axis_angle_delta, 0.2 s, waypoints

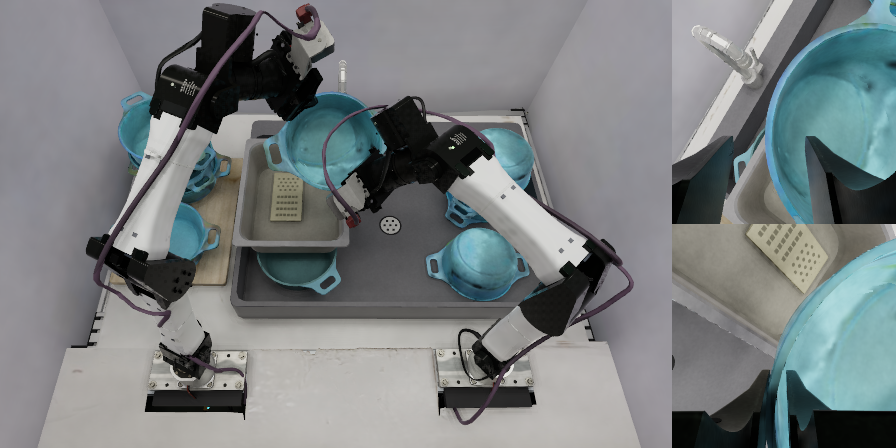R 289 -22 303, 17 64 -75, 58 55 60, 11. L 389 68 442, 58 -69 -43, -81 -49 -31, 46. Camera -190 30 975, 50 -2 -87, -1 -100 2

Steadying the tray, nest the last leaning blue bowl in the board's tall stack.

right gripper: 0.0
left position: 1.2 -0.8 -2.1; rotation: 0.56 -0.12 -0.82 0.6; gripper: 4.6
